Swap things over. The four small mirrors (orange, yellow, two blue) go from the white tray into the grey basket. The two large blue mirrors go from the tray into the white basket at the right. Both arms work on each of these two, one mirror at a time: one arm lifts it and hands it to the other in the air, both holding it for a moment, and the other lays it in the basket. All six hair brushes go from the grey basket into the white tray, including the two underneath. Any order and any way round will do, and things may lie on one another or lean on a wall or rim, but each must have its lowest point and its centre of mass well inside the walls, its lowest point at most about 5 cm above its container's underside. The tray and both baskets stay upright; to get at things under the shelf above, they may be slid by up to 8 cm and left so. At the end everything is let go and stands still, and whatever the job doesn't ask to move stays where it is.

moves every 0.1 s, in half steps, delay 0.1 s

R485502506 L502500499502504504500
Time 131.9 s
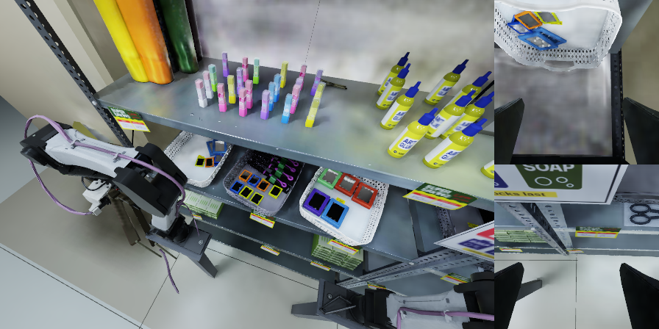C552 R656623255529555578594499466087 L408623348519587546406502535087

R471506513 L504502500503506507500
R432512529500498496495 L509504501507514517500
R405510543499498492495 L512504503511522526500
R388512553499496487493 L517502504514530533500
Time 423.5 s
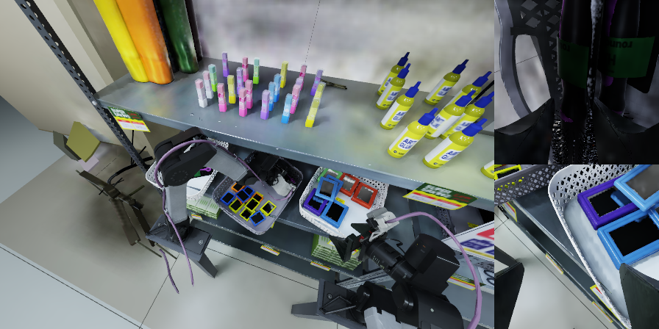C552 R572644300461536585591503540086 L531668376564562545455578456032

R501480502508500499500 L502500506
R501480502508500499500 L502500506
R501480502507500497500 L502500506
R501480502507500497500 L502500506
R501480502507500497500 L500500504
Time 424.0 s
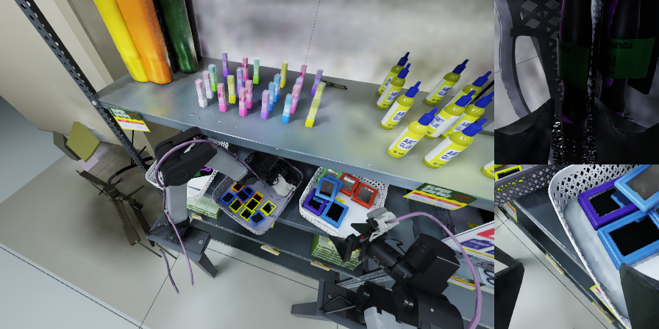C552 R572644300461536585591503541086 L532668376564562545455578456032

R503480503507502497500 L500500504
R503480503507502497500 L499498503
R503480503507502497500 L497498503
R503480503507502497500 L497498503
R503480503507502497500 L499498503
R503480503507502497500 L497498503
R503480503507502497500 L497498503
R503480503507502497500 L499498503
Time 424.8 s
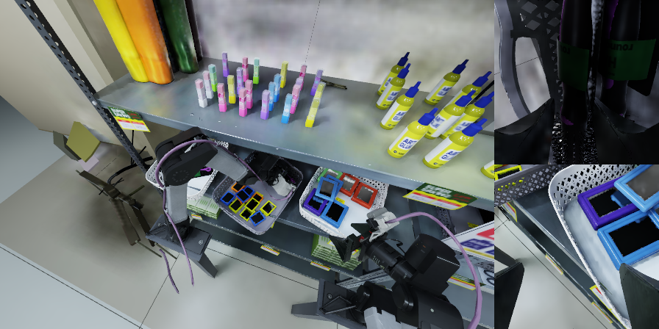C552 R572644300461536585591502541086 L532668376564562545455578456032

R503482503506502498500 L497498503
R503488501 L497498503
R503494501 L497498503
R502496499 L497498503
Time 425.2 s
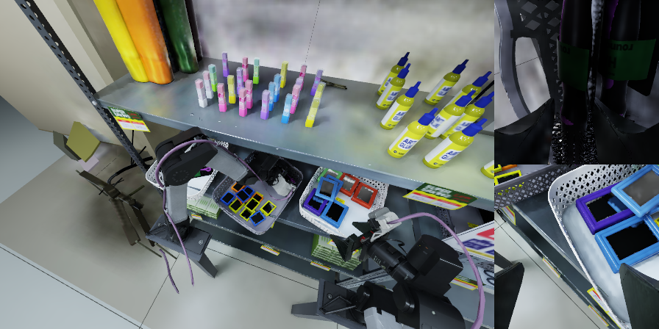C552 R572642300462534586591500541086 L532668376564562545455578456032

R500496500 L497498503
R500496500
R503496501
R503496501
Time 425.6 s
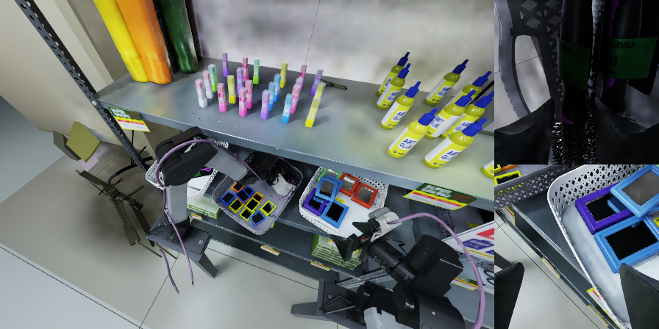C552 R572642300462534586592500540086 L532668376564562545455578456032

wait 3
L500500500500500500468
L500500500500498500468
L500500500500498500476
L500498500500500500476
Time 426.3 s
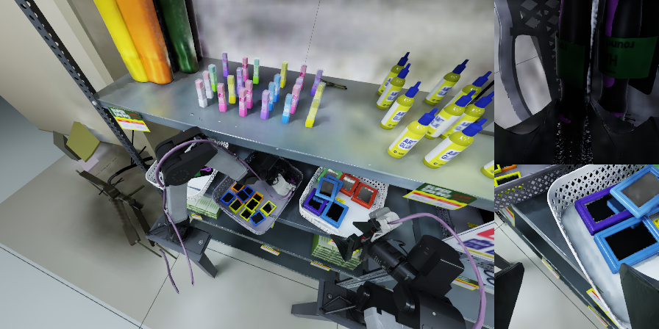C552 R572641301462534586592500540086 L532668376564562545455578456025

L500500500500500500476
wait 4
L498490496
L495482493
L487456486
L482430479
L481406476
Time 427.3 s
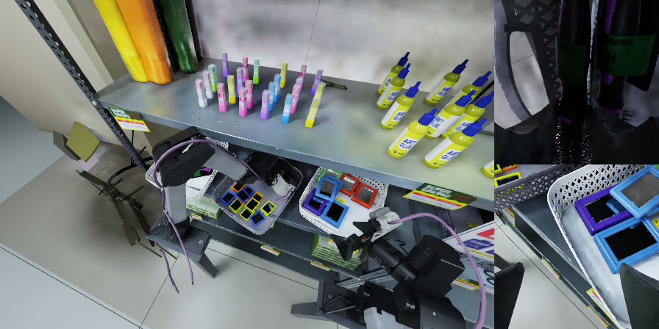C552 R572641301462534586592500540086 L530667375562565544453576455025

L485398476505500491490
L489416481505500491490
L496434485504500494490
L500456489
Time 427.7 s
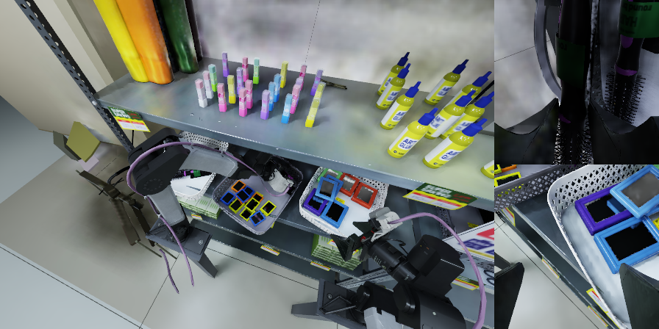C552 R572641301462534586592500540086 L526656373563564544453576455025

L506464493504498494490
L507468497504498494490
L507468497504498494490
L507468497504498494490
L507470497503498492490
L507470497503498492490
L507470497504498494490
L506470498504498494490
L506470498504498494490
L506470498504498494490
L506470498504498494490
L507470497504498494490
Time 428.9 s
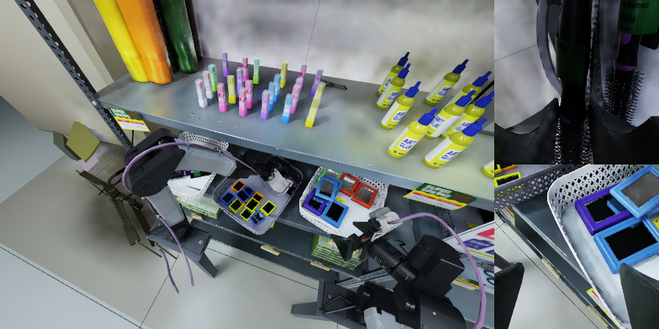C552 R572641301462534586592500540086 L525654372563565543453576455025

L506474498504498494490
L503482501
L500490500
L500492500
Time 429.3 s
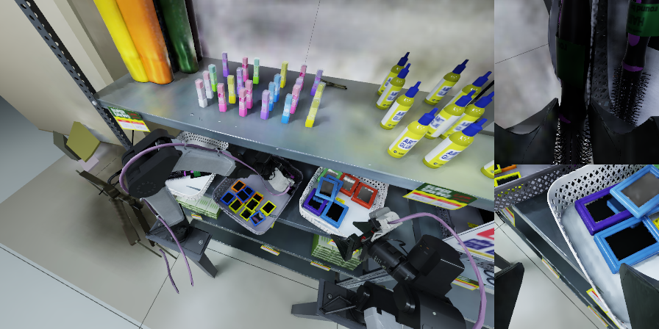C552 R572641301462534586592500540086 L526652371564563544454577456025

L500492500
L500492500
L500492500
L500492500
L500492500
L500494500
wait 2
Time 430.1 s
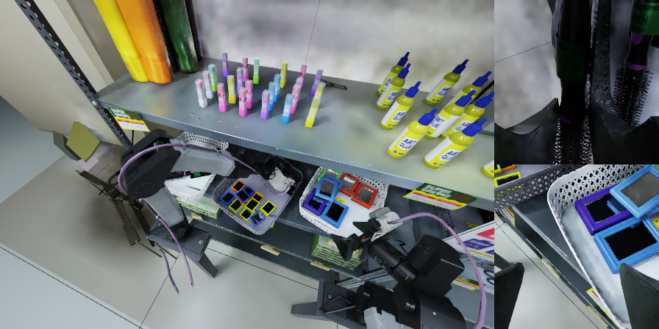C552 R572641301462534586592500540086 L526651371564562545455578456025

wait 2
L489498509497496499490
L477496517497494499490
L447492538496486495490
L419490561492476492490
L395498569488470492490
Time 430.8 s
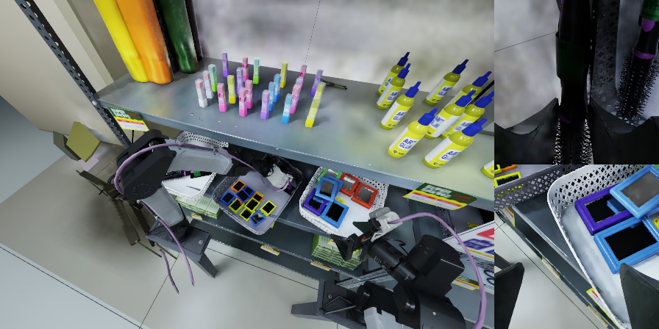C552 R572641301462534586592500540086 L522647376563560549460579454025

L385512562484472494490
L381524553482472493490
L380528550482472493490
L379532543482470493490
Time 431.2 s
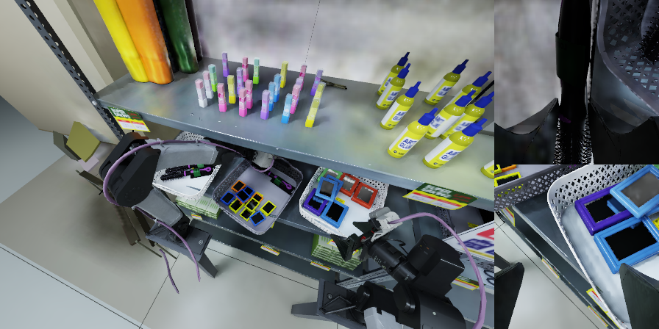C552 R572641301462534586592500540086 L504642390556558560476580445025

L380534539481470491490
L376536531481468491490
L376538525481468491490
L375542513480466493490
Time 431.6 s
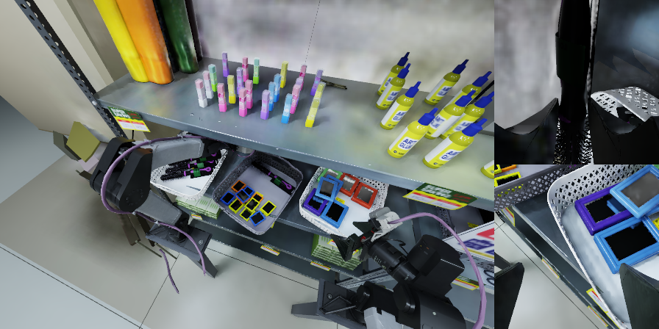C552 R572641301462534586592500540086 L483642400545558568493579438025

L373546504476466495490
L375548488474464496490
L376548479474464496490
L380544460475464498490
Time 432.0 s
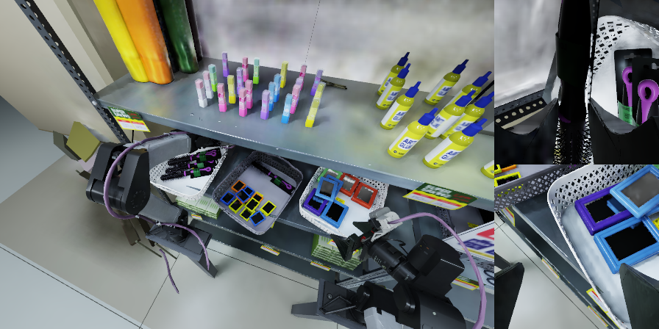C552 R572641301462534586592500540086 L461644402530563571509573432025

L382546444474464500490
L397556429471468504490
L407564420470470506490
L427574416471474508490
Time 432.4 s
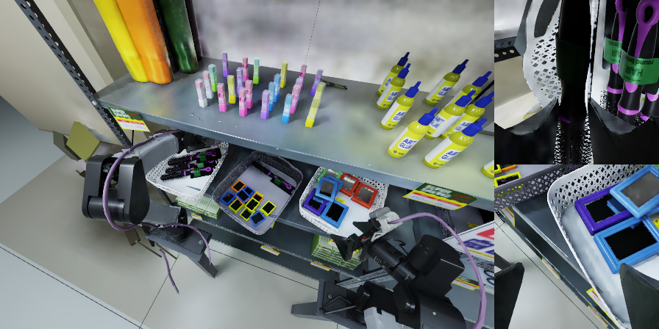C552 R572641301462534586592500540086 L442647395515571568523565427025

L438578416472478510490
L452578425473482509490
L458580433476484510490
L468578455479490507490
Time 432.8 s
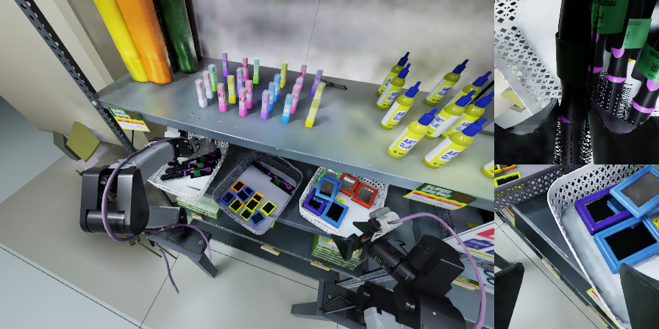C552 R572641301462534586592500540086 L434654385505579562528558423025

L473576472483492505490
L479564487488496503490
L485562485486498502490
L488558477484498503490
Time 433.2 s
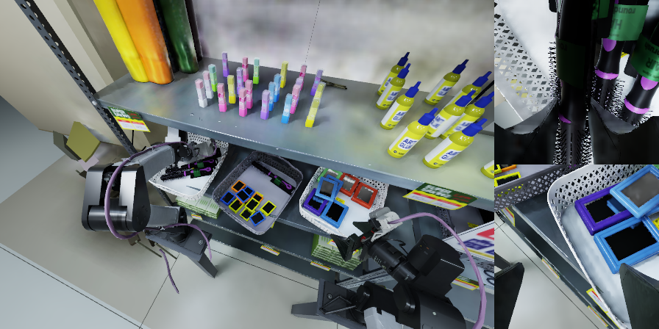C552 R572641301462534586592500540086 L431659384502579561530558424025

L490554472484500503490
L490550472484500503490
L491548473484500503490
L492544475486500502490
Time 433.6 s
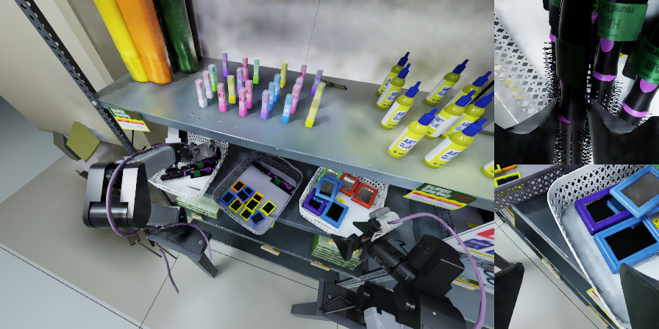C552 R572641301462534586592500540086 L431660384501580560530557424025

L492542475486500502490
L492542477486500502490
L492542477486500502490
L492540477486500502490
L492540477486500502490
L492540477486500502490
L492540477486500502490
L492540477486500502490
L492540477486500502490
L493534479488500503490
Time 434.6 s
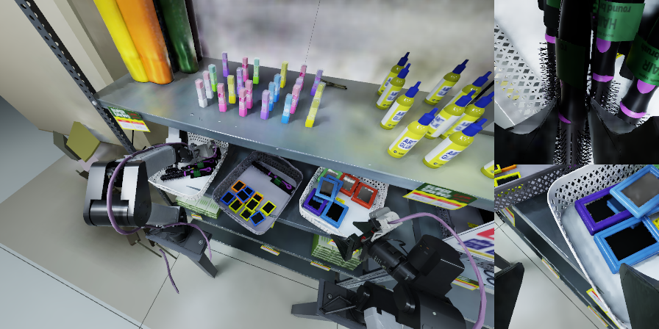C552 R572641301462534586592500540086 L431662383501581558530556422025

L496522485494500501490
L496520486494500501490
L496520486494500501490
L496520486494500501490
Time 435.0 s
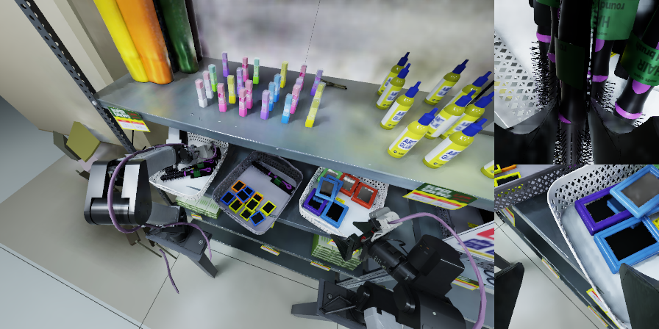C552 R572641301462534586592500540086 L430663383501582558530555422025

L496520486494500501490
L496520486492502501490
L496520486492502501490
L496518486494502501490
L498518486494500501490
L498518486494500501490
L498518486494500501490
L498518486492500501490
L499514494496500500490
L501508502500500500490
L502512504
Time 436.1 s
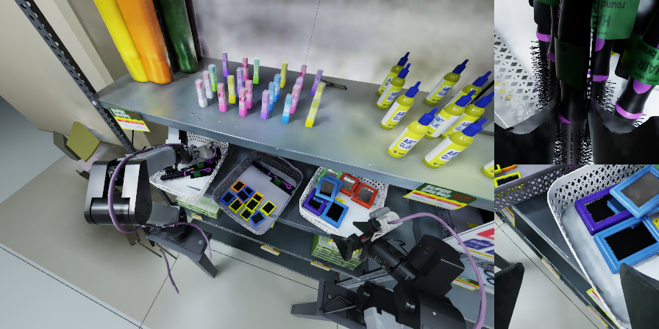C552 R572641301462534586592500540086 L430663383501582558530555422025

L499518503
L500516500
L500514496
L500512496497500499515
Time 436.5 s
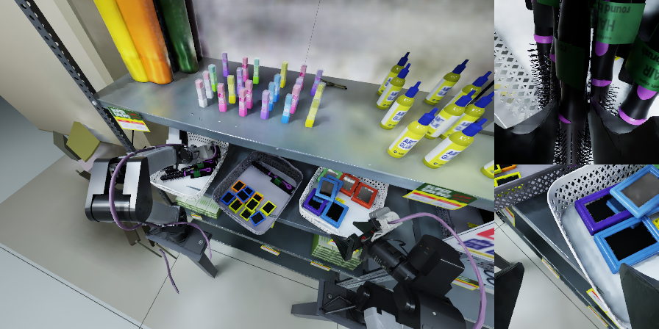C552 R572641301462534586592500540086 L430664384501581559530556423025

L500512496497500499515
L500512496497500499513
L500510496
L500508496
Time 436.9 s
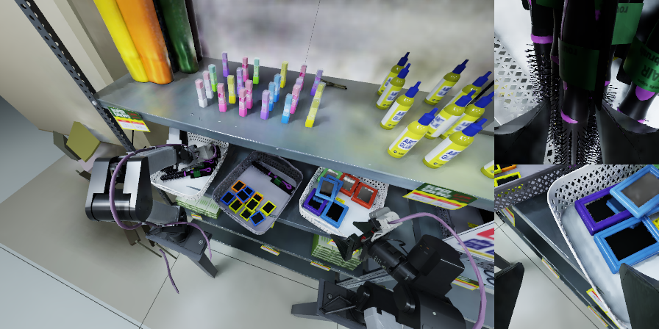C552 R572641301462534586592500540086 L430665384501581558530555422039

L500508496
L499506498
L499506498
L501498493
L503488488
L519468488502506499500
L533444497508510499500
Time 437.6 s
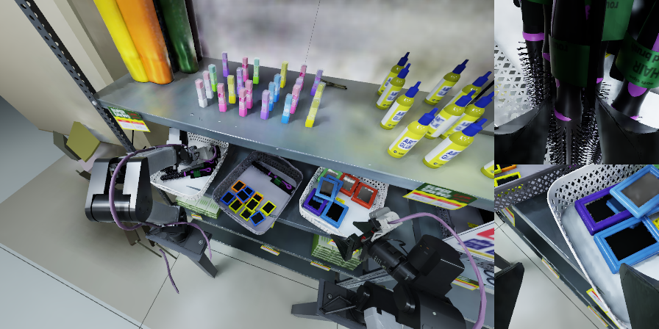C552 R572641301462534586592500540086 L430665382500583556530553421039

L563430530517520495500
L586422563525528492500
L604428579529534487495
L614440584529538486495
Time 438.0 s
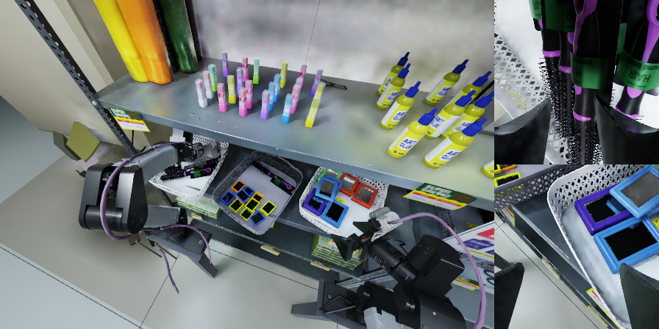C552 R572641301462534586592500540086 L438657385507579561522558422038

L626456574525540487495
L632460569526542489500
L640462557527542491500
L642464548527542491500
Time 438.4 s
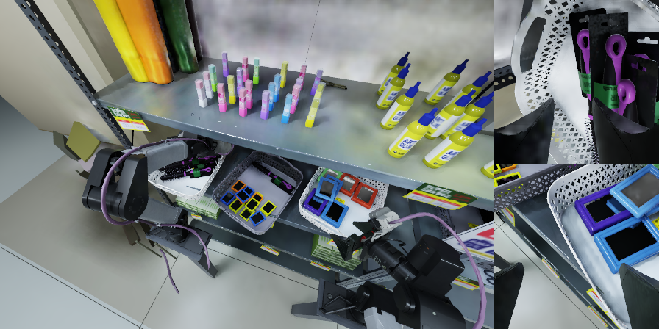C552 R572641301462534586592500540086 L457652397523569569510569428033

L646470531525540493500
L646474520526538495500
L645478503524536496500
L640480492523532499500
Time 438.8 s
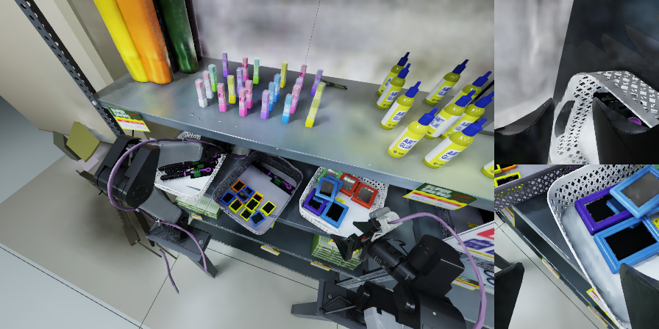C552 R572641301462534586592500540086 L480650401541557571497578438033

L633484475520530502500
L629486466518528505500
L621494452512528508500
L613502445508530509500
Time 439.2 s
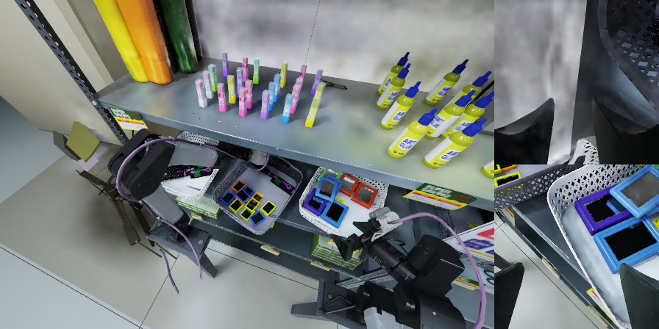C552 R572641301462534586592500540086 L502651395553553566484583446033

L598516434501530513500
L587528430496530517500
L572536425491528519500
L563540423489528520500
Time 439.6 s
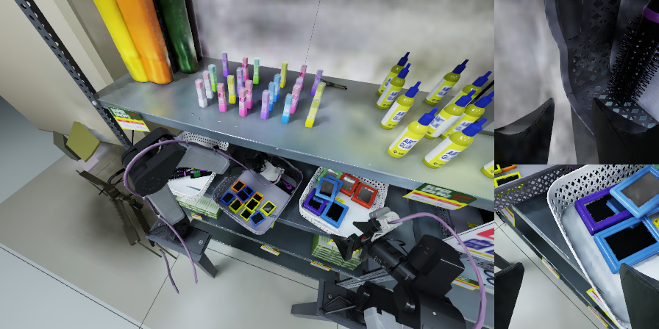C552 R572641301462534586592500540086 L516657382558560555467579448033

L553536436489524516500
L550534448490520513500
L540524472492514506500
L535516485496510502500
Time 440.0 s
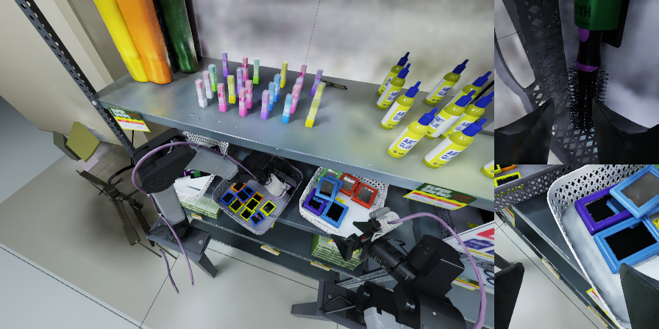C552 R572641301462534586592500540086 L521666371556571543451570448033

L528502494498506496500
L526494495500506496500
L527486497499506494500
L527486497499506494500
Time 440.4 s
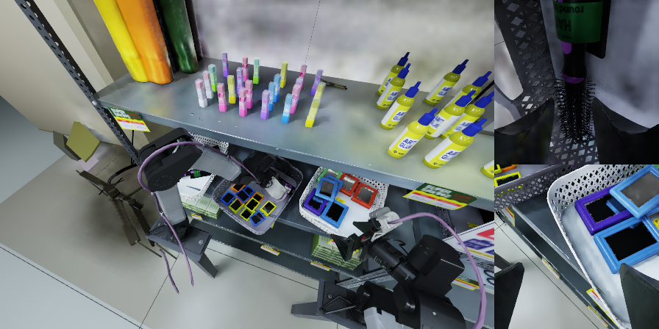C552 R572641301462534586592500540086 L522669370555573542449568447033

L527486497499506494500
L527486497499506494500
L527488497499506494500
L527488497499506494500
L524488496499506494500
L524488496499506494500
L524488496499506494500
L524488496499506494500
L524488496499506494500
L523490497500504496500
L516492497
L510498498
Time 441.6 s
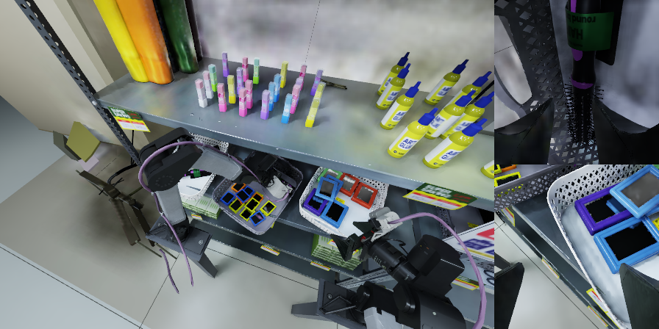C552 R572641301462534586592500540086 L524667370557572541450569448033

L504500498
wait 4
L504504500500498500500
L503508501500494500500
L506518504501492497500
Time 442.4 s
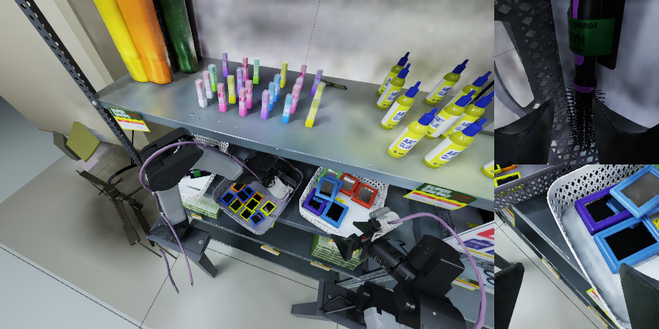C552 R572641301462534586592500540086 L525667370557572540449569449033

L506524508501490497500
L499532513500490500500
L493536518499490503500
L493526518502492504500
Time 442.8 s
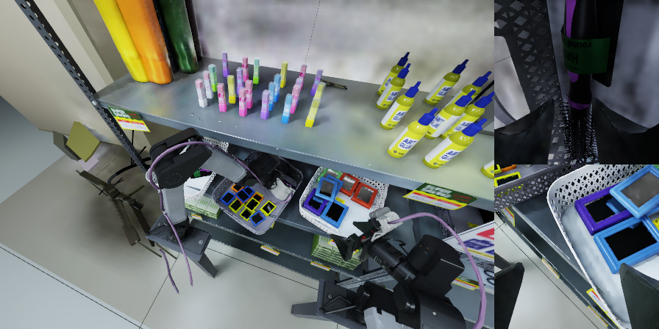C552 R572641301462534586592500540086 L528671370558570541451570448033

L493516514503494503500
L496506511503496501500
L495508504499498503500
L494508502
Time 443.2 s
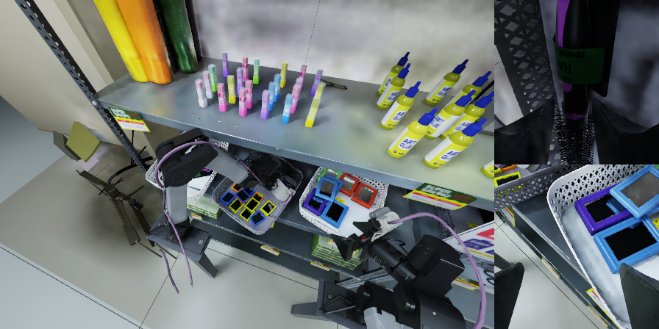C552 R572641301462534586592500540086 L529673371558570541452571449033

L493508503
L493508503
L491506504
L491508504
L491508504
L491506504
L491506504
L491506504
L493508503
L493506503
L493506503
L491506504
L493506503
L493506503
L491506504
L491506504
L491506504
L491506504
L491506504
L493506503
L493506503
L493506503
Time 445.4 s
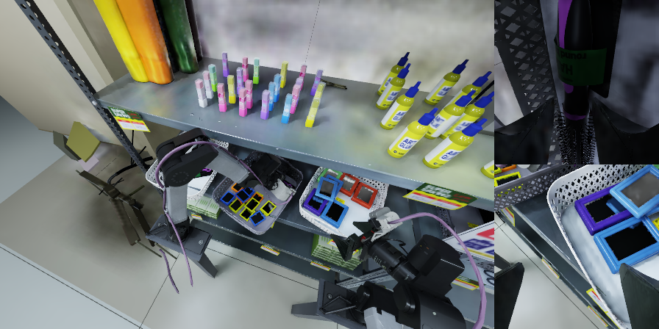C552 R572641301462534586592500540086 L529673371558570541451571448033

L493506503
L492506501
L493506503501498502467
L494506501501498502467
L494504502500500500478
L494504502500500500478
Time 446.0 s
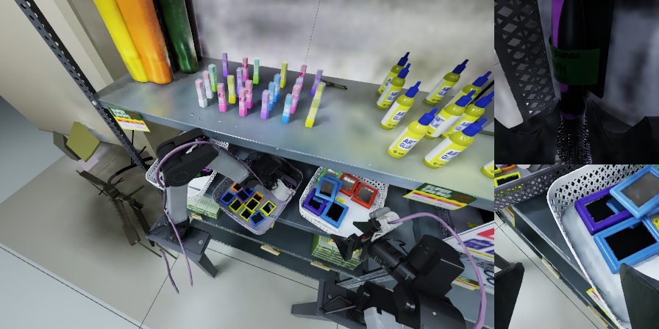C552 R572641301462534586592500540086 L529674371558570541451570448023

L494504502500500500478
L493504503
L493504503
L494504502
L493504503
L495492498
L496478495
L490454487
L482430479
L481406476504500494490
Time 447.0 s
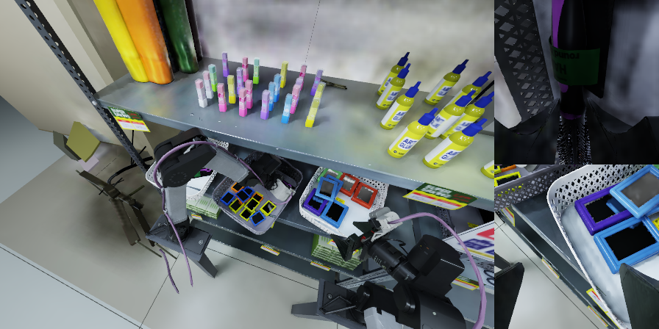C552 R572641301462534586592500540086 L527673370555574539449567447023

L486386478508500488490
L488382477507498486490
L490388476507498486490
L497404484507498486490
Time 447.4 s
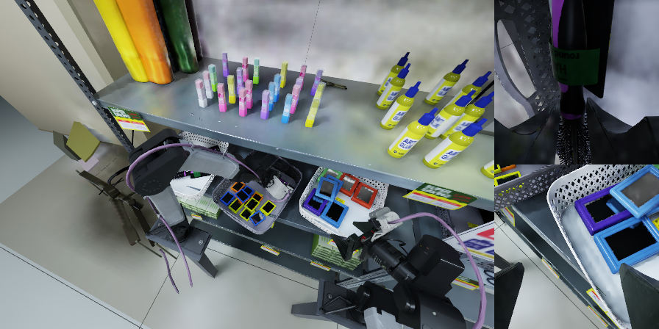C552 R572641301462534586592500540086 L521661365554575538447566446023

L505418491507498486490
L507440497508498488490
L508454499506498489490
L508460499506498489490
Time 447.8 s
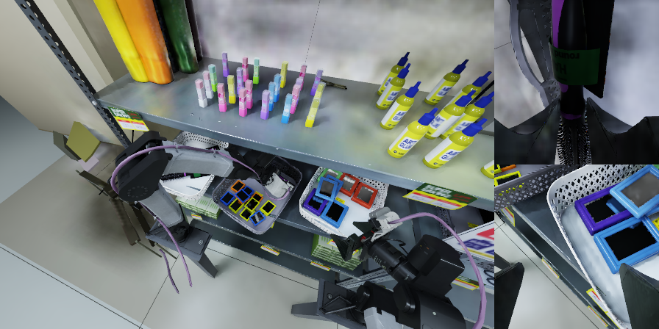C552 R572641301462534586592500540086 L520654364555574539448567447023

L509460501506498489490
L509458501506500489490
L509460501506500489490
L509458501506500489490
L509458501506500489490
L509458501506500489490
L509458501506500489490
L511458500506500489490
L509464501507500491490
L508474499504500494490
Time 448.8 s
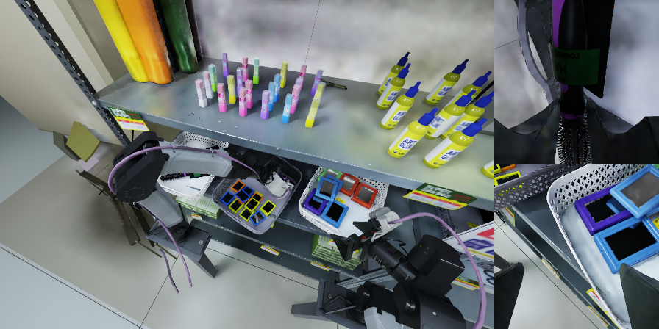C552 R572641301462534586592500540086 L521652364556573540449568447023

L506478499504500494490
L506476499504500494490
L506476499503500492490
L506476499503500492490
L506476499504500494490
L506478499504500494490
L507476501503500492490
L506476499503500492490
L506476499504500494490
L506476499504498494490
L507476501503500492490
L507476501503500492490
L506478499503500492490
L506476499504500494490
L492482508503496497490
L478488514501492497490
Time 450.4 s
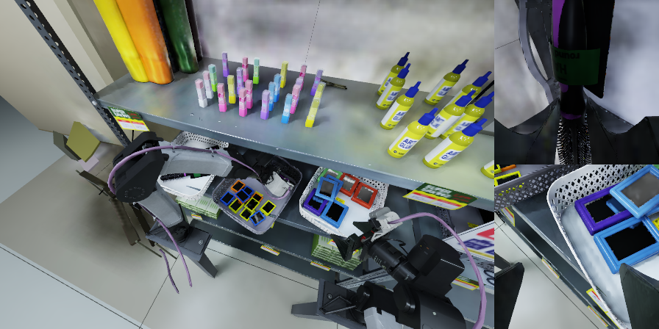C552 R572641301462534586592500540086 L520652364556573540449568447023

L449474533506482493490
L419462554509472490490
L393470566509464490490
L383486568506460493490
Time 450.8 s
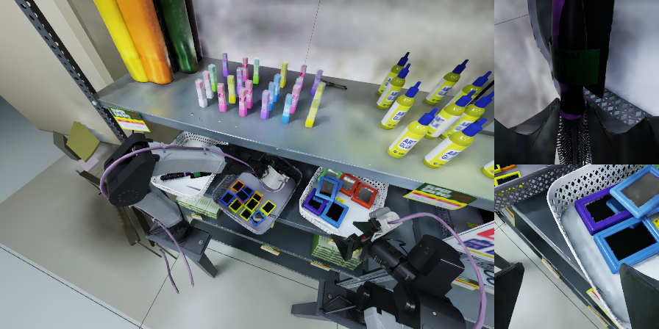C552 R572641301462534586592500540086 L513648370554570547457571444023

L379504567502456495490
L379506567501456493490
L376506562499454494490
L375506554499456492490
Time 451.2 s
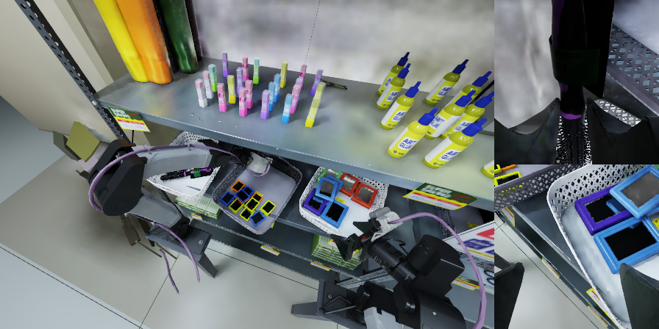C552 R572641301462534586592500540086 L494646383543567560473573437023

L373508539499456492490
L368512528496456491490
L369512510494458492490
L370514497492460491490
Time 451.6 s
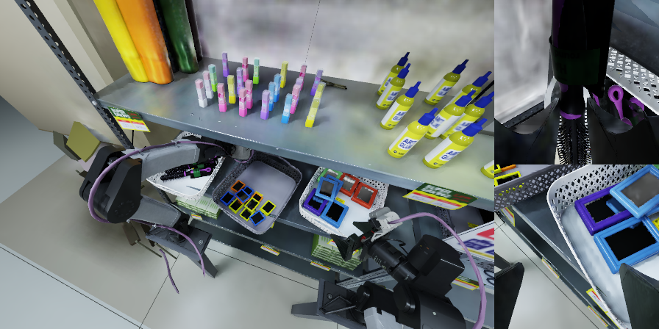C552 R572641301462534586592500540086 L472646392528567569493573432023

L378518474490464491490
L383520461487466490490
L393528439486468493490
L402532425484470494490
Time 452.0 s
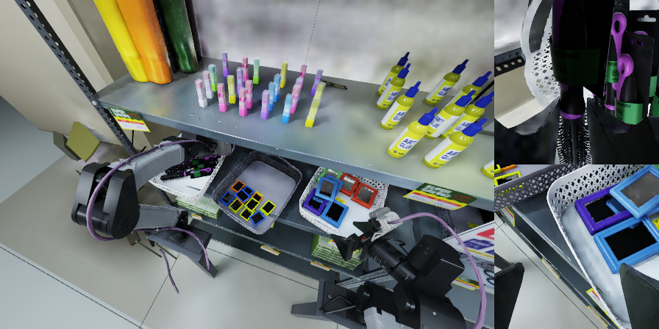C552 R572641301462534586592500540086 L450646389513570570511569429023

L424546415482476495490
L440552417481482497490
L462566423480488498490
L473572427480490500490
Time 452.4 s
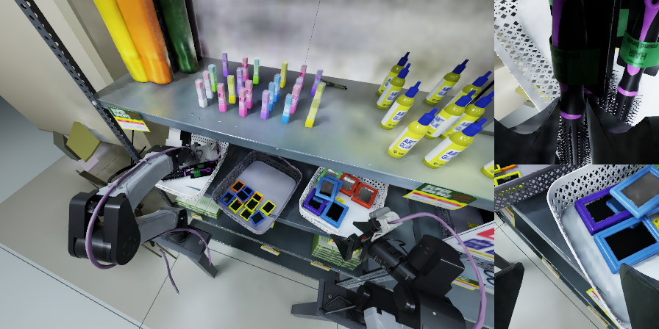C552 R572641301462534586592500540086 L436651377503576565522562425023

L483576440482492499490
L484576448482492499490
L485570470487494499490
L488562488493496499490
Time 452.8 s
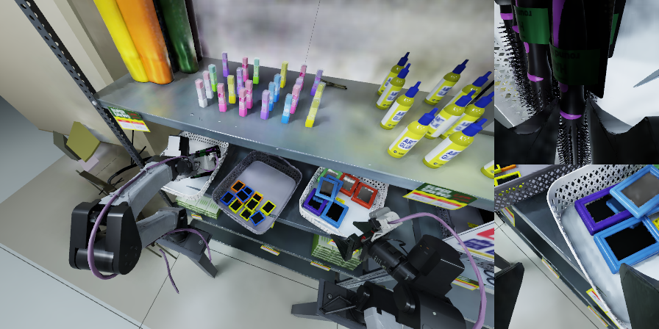C552 R572641301462534586592500540086 L433661368500582557525556421023

L492550497
L497544493493500499490
L499538487493502499490
L501536482491502499490
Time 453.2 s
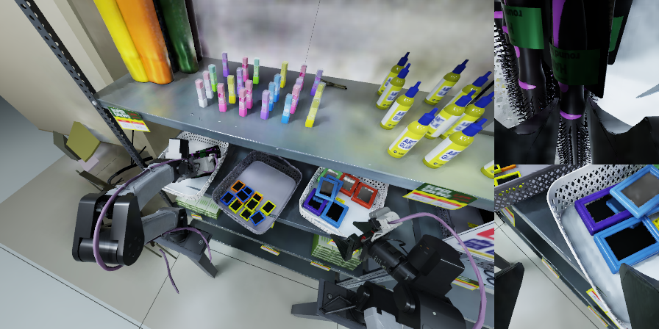C552 R572641301462534586592500540086 L431665370498581558527557422023

L500534480491502499490
L501534478491502499490
L502532480491502499490
L500534480490502498490
L499534478490502498490
L502532480491502499490
L502532480491502499490
